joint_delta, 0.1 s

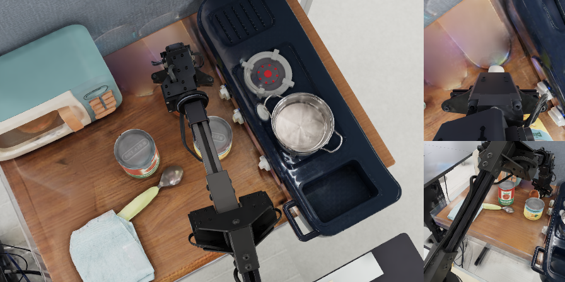R joints -9 53 -37 -2 67 20, 477 -84 18, 10 -5 -99, -50 -87 -1, 18. Camera 160 19 992, 21 -10 -97, -44 -90 0

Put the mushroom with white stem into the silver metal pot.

R503455504498542510493
